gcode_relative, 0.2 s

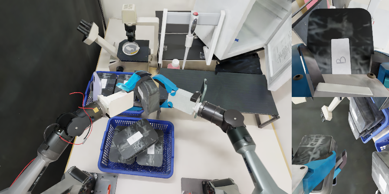R 303 3 355, 51 83 -20, -38 1 -93, 93. L 295 36 362, 73 -62 -29, 38 0 93, 126. Camera -81 7 915, 53 3 -85, 6 -100 0

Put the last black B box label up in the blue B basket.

T1 G91 G1 X-0.9 Y0.5 Z0.1 A0.1 B0.1 C0.2 S79.2
T2 G91 G1 X-0.1 Y-0.6 Z-1.8 A-0.1 B0.1 C0.0 S101.3
